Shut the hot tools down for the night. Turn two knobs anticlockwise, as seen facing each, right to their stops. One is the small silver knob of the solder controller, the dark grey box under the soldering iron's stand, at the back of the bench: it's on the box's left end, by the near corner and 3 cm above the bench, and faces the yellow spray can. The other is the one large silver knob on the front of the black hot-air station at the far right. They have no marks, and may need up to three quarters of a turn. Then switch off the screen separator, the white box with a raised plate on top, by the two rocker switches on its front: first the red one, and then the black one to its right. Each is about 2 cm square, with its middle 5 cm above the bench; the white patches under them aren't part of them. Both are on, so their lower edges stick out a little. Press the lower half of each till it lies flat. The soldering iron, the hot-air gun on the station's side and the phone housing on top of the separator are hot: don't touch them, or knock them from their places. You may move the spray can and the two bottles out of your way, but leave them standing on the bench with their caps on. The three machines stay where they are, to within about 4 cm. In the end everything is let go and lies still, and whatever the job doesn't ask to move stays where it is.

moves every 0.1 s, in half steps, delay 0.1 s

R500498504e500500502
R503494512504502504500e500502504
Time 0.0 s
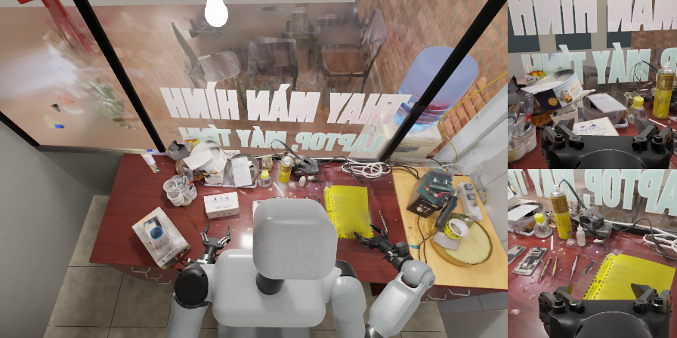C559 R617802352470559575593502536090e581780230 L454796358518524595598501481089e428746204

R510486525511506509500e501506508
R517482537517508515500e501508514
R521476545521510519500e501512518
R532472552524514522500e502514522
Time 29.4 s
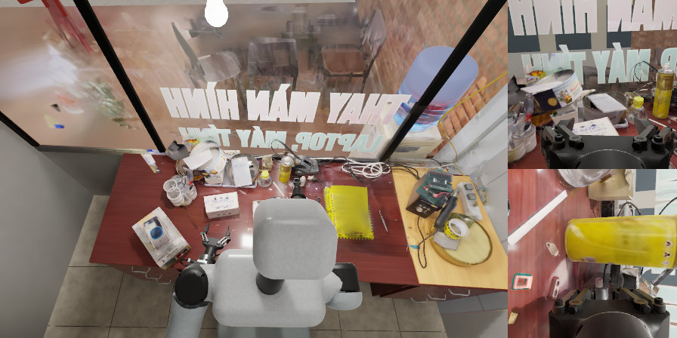C559 R555848448507534594499406534021e558798288 L454796358518524595598501481089e428746204

R495498488e513500489
R495498488e513500491
R495498490
R497498490
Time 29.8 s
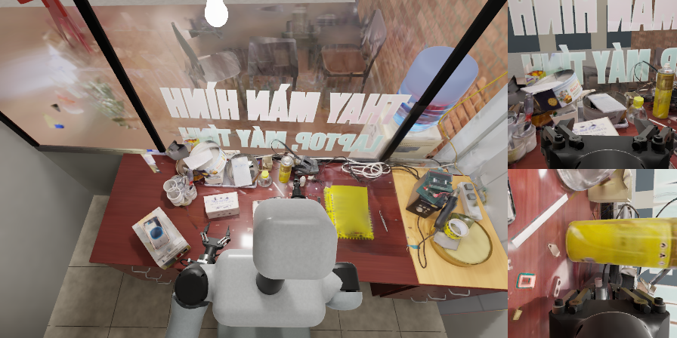C559 R555847446507534594499406534021e560799286 L454796358518524595598501481089e428746204

R497500492
R498502496
R498502498
hold
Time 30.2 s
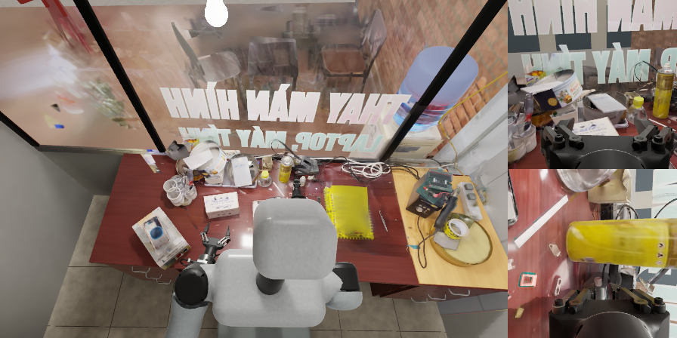C559 R554847445507534594499406534021e560799283 L454796358518524595598501481089e428746204

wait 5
R500462472500500500506
R502424444500500500506
R502396444502498500531
R503390452502498500528
R502382470502500500536
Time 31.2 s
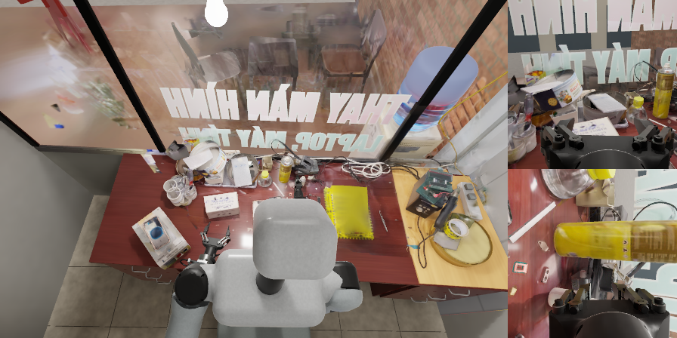C559 R555829435507535593498406535049e563799275 L454796358518524595598501481089e428746204

R501380482502500500523e533496490
R500422496504500500513e528498502
R498468502
hold
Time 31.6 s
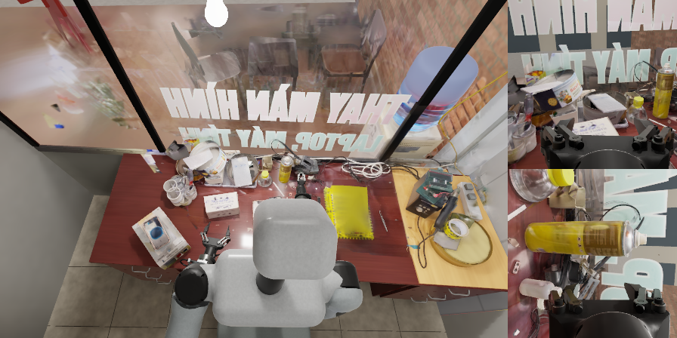C559 R555814432507534594498406534071e567798272 L454796358518524595598501481089e429746204

hold
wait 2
L486508499498494498500e504502500
L450534497496478496500e516504497
L405570487492458495500e532508496
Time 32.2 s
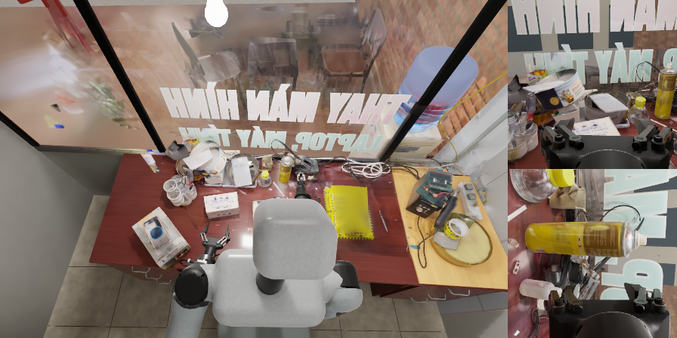C559 R555814433507534594498406534071e567798272 L449799358511525596599499488089e431747204

L373602465485444493500e544512495
L357626436481434491500e550512495
L359638406477428492500e554512496
L379638380476430494500e554512498
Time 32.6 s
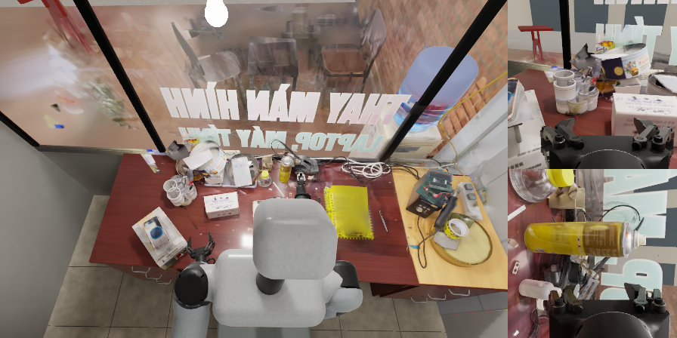C559 R555814433507534594498406534071e567798272 L420822346468537587593495536089e439748203

L407624374477440494500e548510499
L438600388480454495500e538508501
L467560426486472499500e524506500
L490524473496490498500e510502501
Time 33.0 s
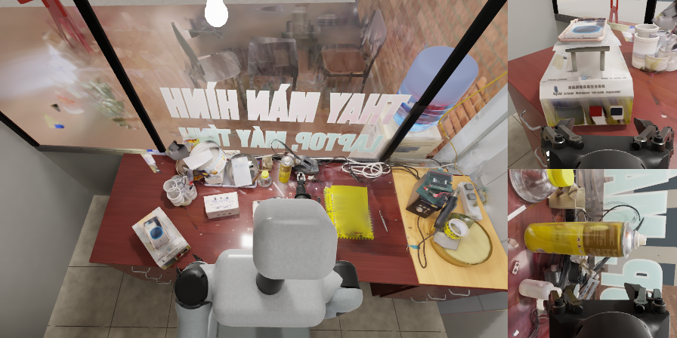C559 R555814433507534594498406534071e567798272 L405841324442549566575500566089e447750203

L500506496
hold
hold
hold
L496504504500498500460
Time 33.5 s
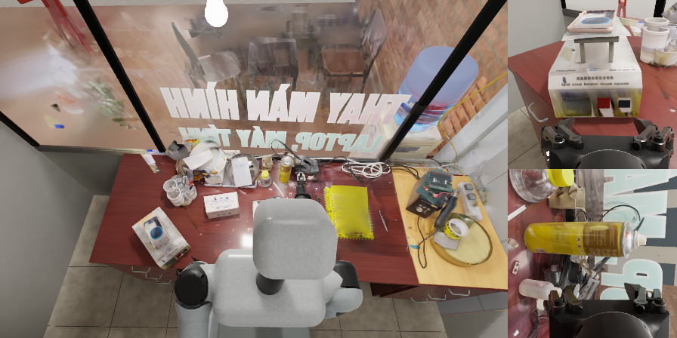C559 R555814433507534594498406534071e567798272 L405842323442549565575500566089e447750203

L492508507500498500460
L491508509500500500460e445510510
L491510509500500500460e425508513
L497510512500502500460
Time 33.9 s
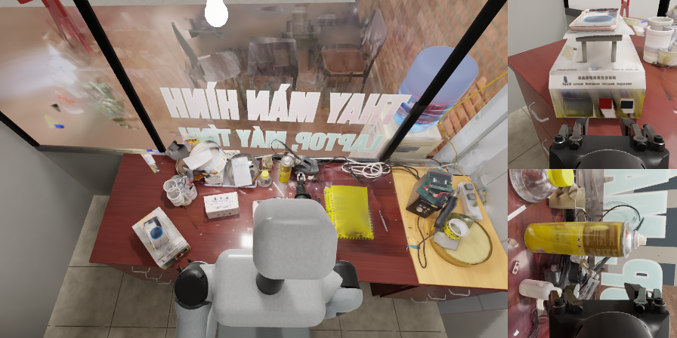C559 R555814433507534594498406534071e567798272 L403843325442549565574500567034e441752204

L499510510498500500466
L495510508498500500482e445508518
L493508511e429506521
L495510512
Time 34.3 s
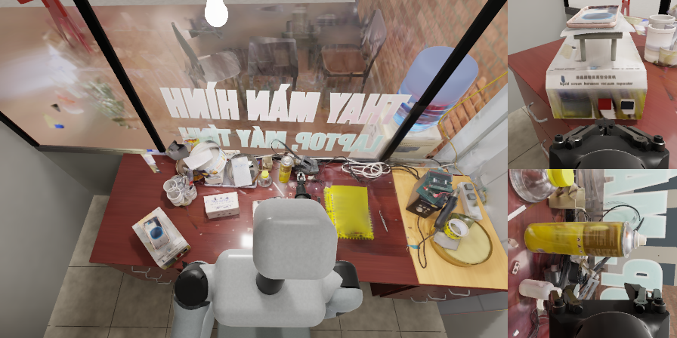C559 R555814433507534594498406534071e567798272 L402845327441549565574500567000e433754207

L495508510
L493506509e465506516
L491506511e457506519
L493506513
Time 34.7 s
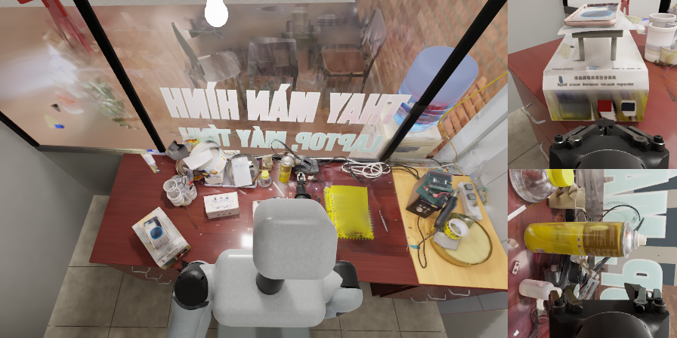C559 R555814433507534594498406534071e567798272 L400847329442549565574500567000e426755210

L495504508
L492502507
L491502509
L491502511e479504512
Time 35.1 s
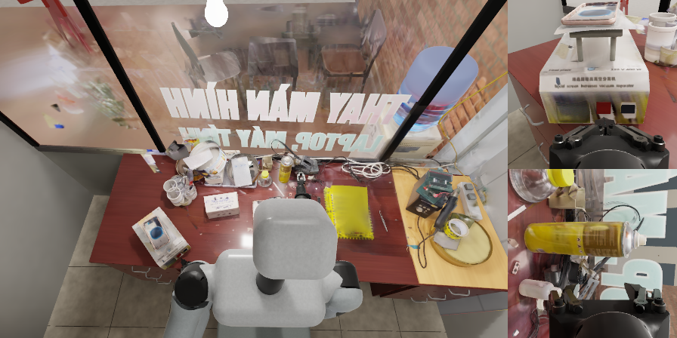C559 R555814433507534594498406534071e567798272 L399847330442549565574500567000e423756212

L491500511e477504512
L493500509
L494500506
L492500507
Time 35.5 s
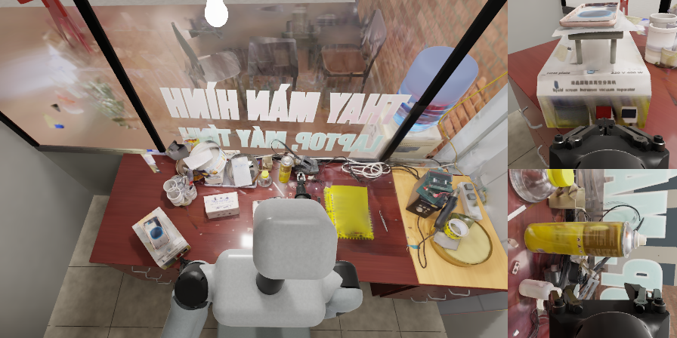C559 R555814433507534594498406534071e567798272 L398847332442549565574500567000e421757213

L493500509
L493500509
L493500509
L491498509
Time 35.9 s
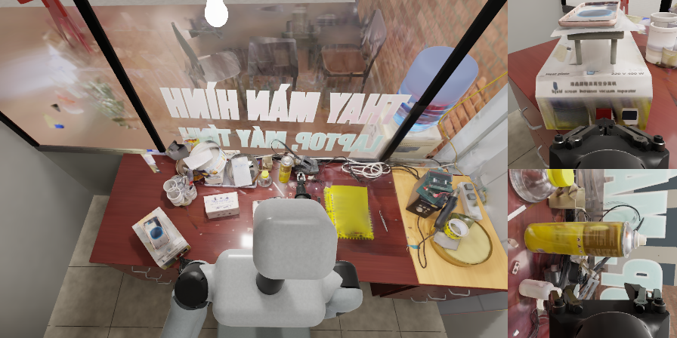C559 R555814433507534594498406534071e567798272 L397848333442550564574500567000e420757214

L491496509
L489494511
L487494513
L500500500500500500500
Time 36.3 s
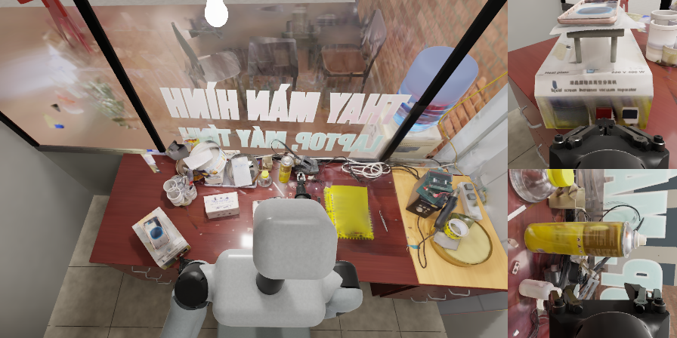C559 R555814433507534594498406534071e567798272 L397849333442551564574500567000e420757214

L500500500
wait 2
L506498494
L513498485
L524502494
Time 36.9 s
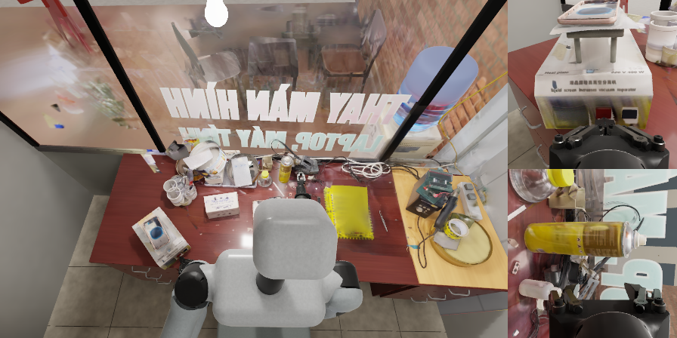C559 R555814433507534594498406534071e567798272 L398848332442550564574500567000e421758214

L529502508
L527498518
L517498511
L513500511
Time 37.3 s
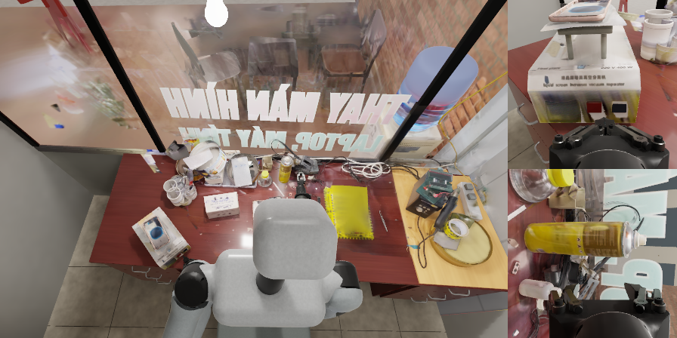C559 R555814433507534594498406534071e567798272 L402849334442550564574500567000e422760214

L513500511e491510511
L513500513e489510513
L513500513
L513500511
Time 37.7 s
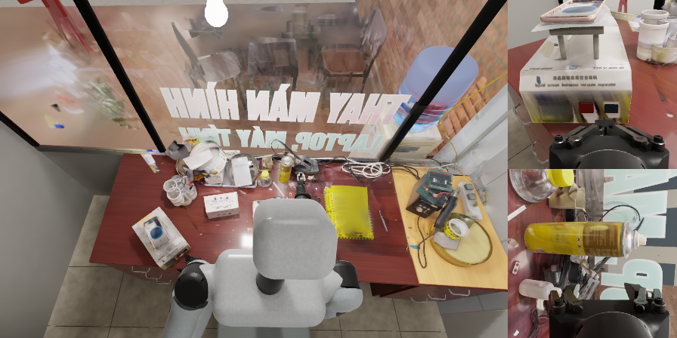C559 R555814433507534594498406534071e567798272 L405849336442550564574500567000e422761216

L511500511
L509500507
L504500502
hold
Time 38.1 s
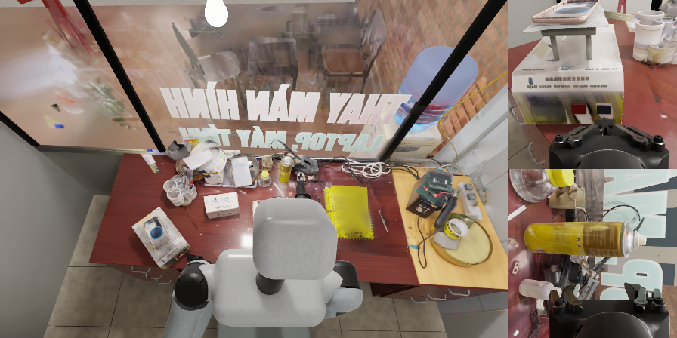C559 R555814433507534594498406534071e567798272 L406849338442550564574500567000e423763217

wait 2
L500496502
L496490504502500502500
L496490504
L494496504
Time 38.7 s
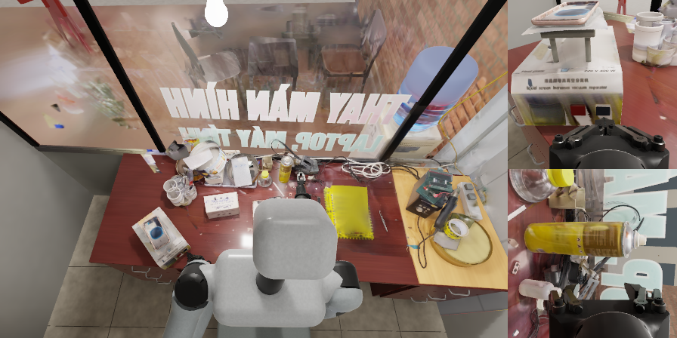C559 R555814433507534594498406534071e567798272 L406848338442549565574500567000e422763217

L491498509
L491498511e485502509
L491498511e484500507
L494498506
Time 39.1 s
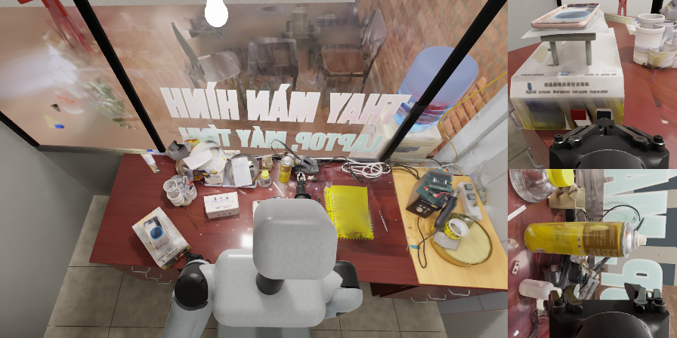C559 R555814433507534594498406534071e567798272 L404847339442549565574500567000e421763218

L493498509
L491498511
L491496511
L489496513
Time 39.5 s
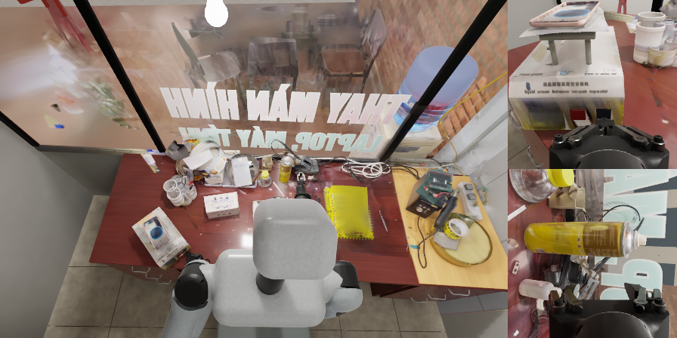C559 R555814433507534594498406534071e567798272 L404848339442550564574500567000e420764218

L500500500500500500500
L500500500
hold
hold
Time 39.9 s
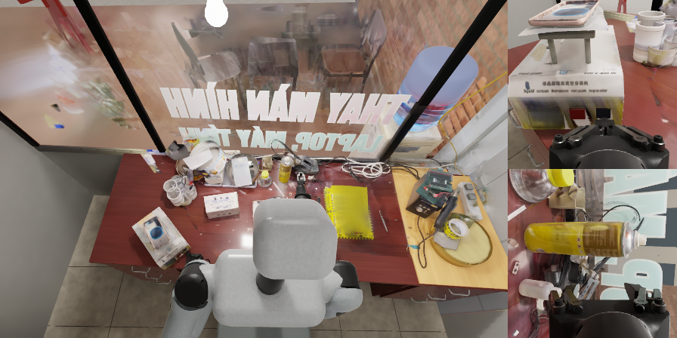C559 R555814433507534594498406534071e567798272 L404848340442550564574500567000e421763218

L507496489
L519492479
L530464468498500498527
L534434464500500498527
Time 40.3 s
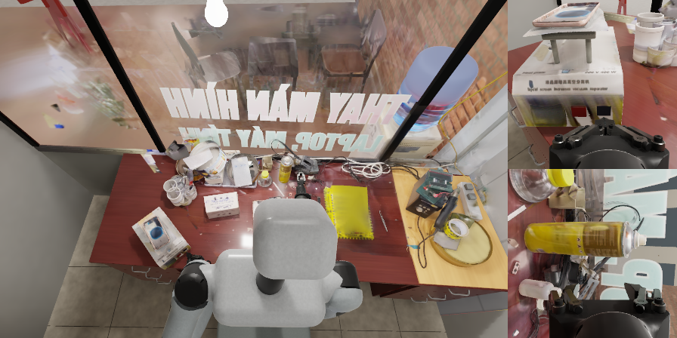C559 R555814433507534594498406534071e567798272 L407845336442550564574501567005e421760216

L532414472502500498540
L528414474500500498532
L515444489500500500521
L506482498500500498508
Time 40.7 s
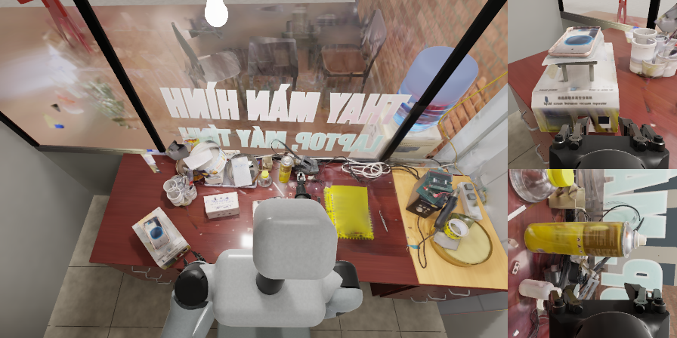C559 R555814433507534594498406534071e567798272 L412830331442550564574500567051e421752210

hold
hold
hold
hold
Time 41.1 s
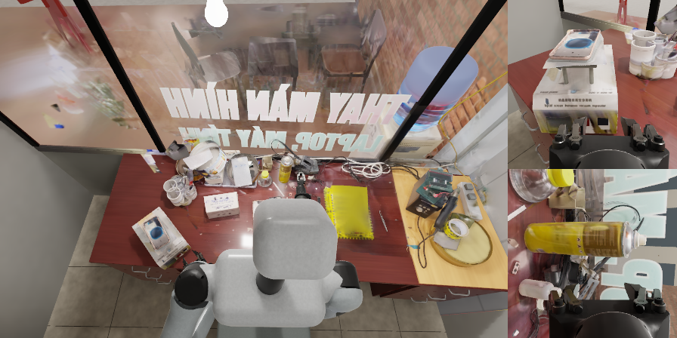C559 R555814433507534594498406534071e567798272 L412830331442551564574500567052e421751210

hold
hold
hold
hold
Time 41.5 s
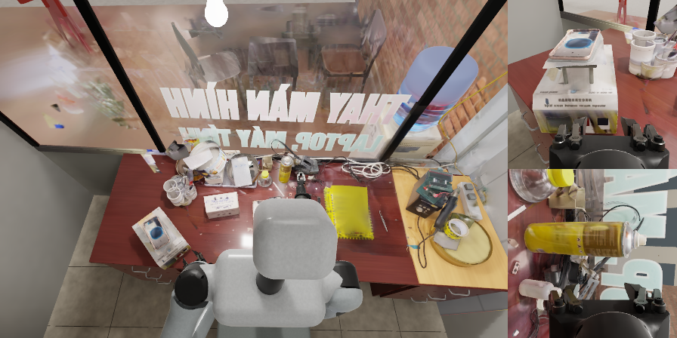C559 R555814433507534594498406534071e567798272 L412830331442551564574500567052e421751210

hold
hold
hold
hold
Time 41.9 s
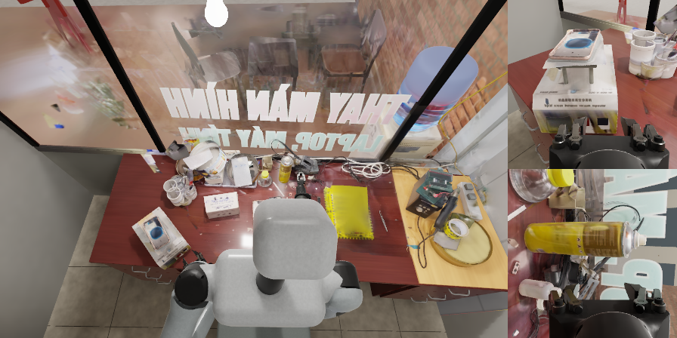C559 R555814433507534594498406534071e567798272 L412830331442551564574500567052e421751210

hold
hold
hold
hold
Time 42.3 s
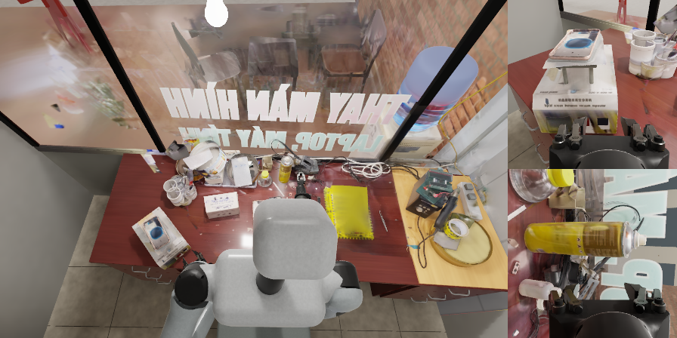C559 R555814433507534594498406534071e567798272 L412830331442551564574500567052e421751210

done
